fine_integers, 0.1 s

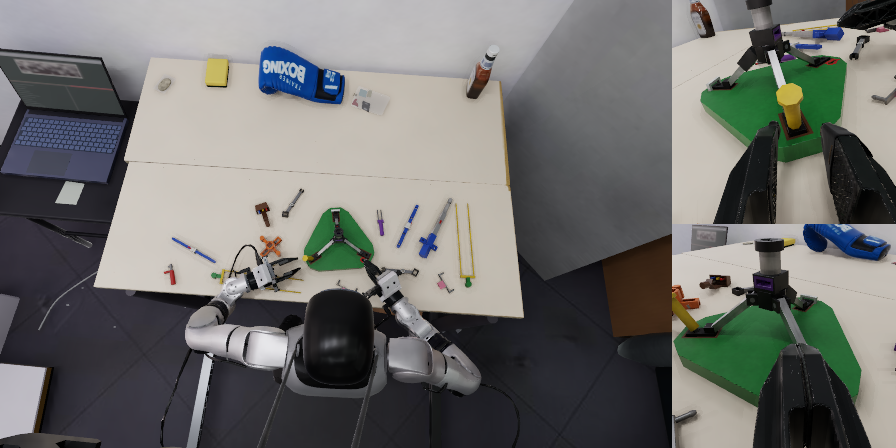R 238 -67 68, 78 62 -8, 63 -78 0, 0. L 227 125 49, 45 -89 -7, -89 -43 -17, 23. Camera -13 14 1079, 33 1 -94, 6 -100 1
23848,-6745,6775,-19124,-6748,-17667,0,22667,12498,4908,15517,-11495,16068,2317

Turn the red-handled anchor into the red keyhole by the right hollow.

23840,-6744,6780,-19109,-6743,-17674,0,23219,16067,7357,16828,-11967,15578,2790
